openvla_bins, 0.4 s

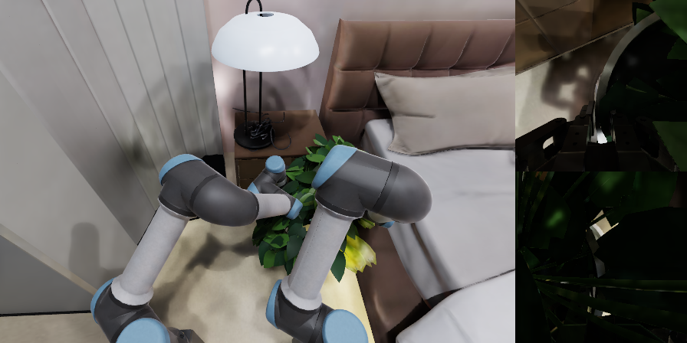R 343 173 1173, -8 58 81, 93 33 -14, 13. L 121 112 1231, 18 50 85, 93 19 -31, 13. Camera 1187, 0 -68 -73

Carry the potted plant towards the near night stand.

128 130 130 128 128 128 0 128 130 130 128 128 128 0
